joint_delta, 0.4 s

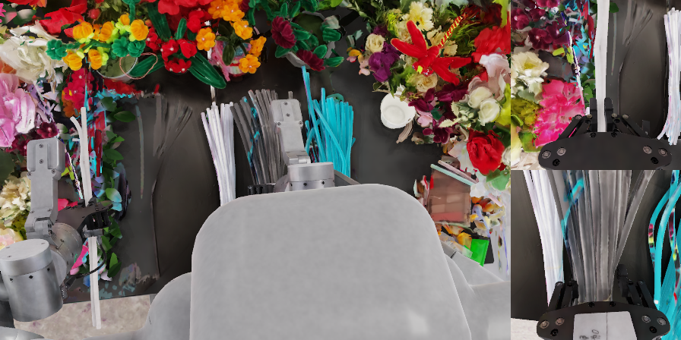R joints -4 12 -46 -95 73 39 -62, 257 -5 71, 23 16 -96, 3 -99 -16, 41. L joints 47 30 -5 -130 -48 49 18, 238 267 179, 48 -10 -87, 1 -99 12, 8. Camera 34 44 1329, 20 -2 -98, -10 -100 0

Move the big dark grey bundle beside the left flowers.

R490487502468512505485459 L500500500500500500500492
